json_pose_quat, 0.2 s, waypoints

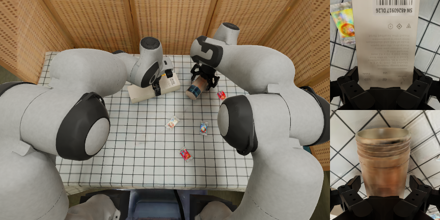R 624 -183 31, -25 18 -95, -59 -81 0, 85. L 593 55 33, 0 0 -100, -93 -37 0, 85. Camera 149 -17 863, 36 1 -93, 5 -100 1
{"right": {"position": [0.624, -0.183, 0.031], "rotation": [0.049, -0.939, 0.308, 0.147], "gripper": 0.085}, "left": {"position": [0.593, 0.055, 0.033], "rotation": [0.001, -0.827, 0.562, 0.000], "gripper": 0.085}}

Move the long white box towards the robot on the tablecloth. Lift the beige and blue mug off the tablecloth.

{"right": {"rotation": [0.049, -0.939, 0.308, 0.148], "gripper": 0.045}, "left": {"gripper": 0.045}}
